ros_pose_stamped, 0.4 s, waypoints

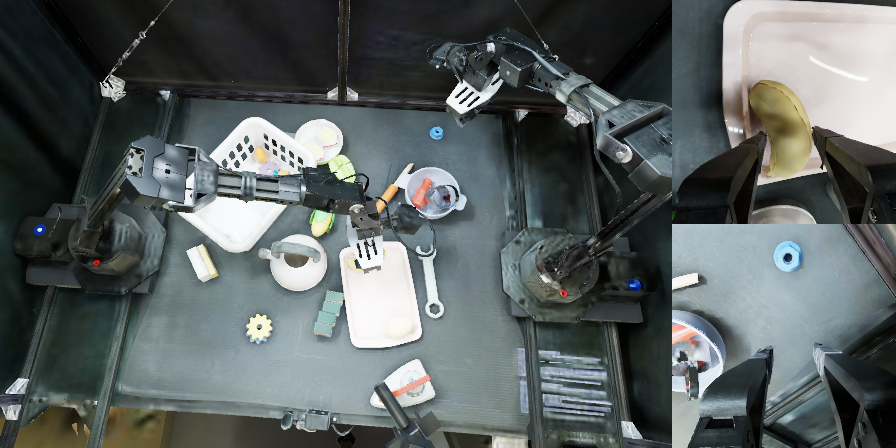R 316 -278 130, 1 0 -100, 73 -68 1, 31. L 5 -77 34, -23 -20 -95, -94 -23 27, 34. Camera -249 -24 942, 34 2 -94, 6 -100 0
right_pose: {position: {x: 0.3155, y: -0.2780, z: 0.1299}, orientation: {x: 0.918, y: 0.397, z: 0.003, w: 0.003}}
right_gripper: {position: 0.0308}
left_pose: {position: {x: 0.0048, y: -0.0767, z: 0.0338}, orientation: {x: 0.783, y: -0.603, z: -0.029, w: 0.150}}
left_gripper: {position: 0.0345}

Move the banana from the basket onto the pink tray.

right_gripper: {position: 0.0323}
left_pose: {position: {x: 0.0041, y: -0.0850, z: 0.0325}, orientation: {x: 0.781, y: -0.603, z: -0.019, w: 0.160}}
left_gripper: {position: 0.0000}
